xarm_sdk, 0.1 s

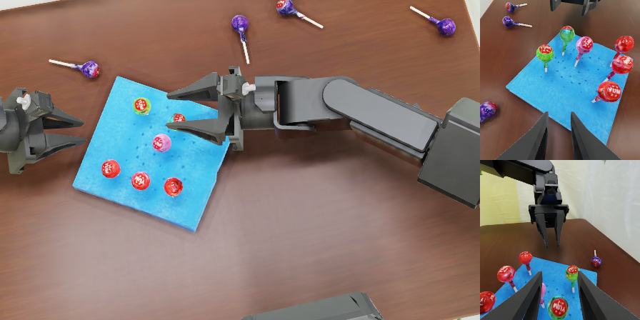R 418 62 115, 22 97 -9, 98 -22 1, 38. L 431 206 73, -4 -81 -59, -100 2 3, 24. Camera 107 43 1055, 23 -5 -97, -22 -98 0
right.set_servo_cartesian([417.8, 61.9, 114.8, 176.0, -84.6, 81.2])
right.set_gripper_position(325)
left.set_servo_cartesian([431.3, 206.1, 73.5, 176.7, -54.1, -88.5])
left.set_gripper_position(201)

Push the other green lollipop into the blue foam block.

right.set_servo_cartesian([417.6, 61.7, 117.3, 175.6, -84.9, 81.7])
right.set_gripper_position(332)
left.set_servo_cartesian([438.2, 213.8, 89.6, 180.0, -54.6, -91.2])
left.set_gripper_position(205)
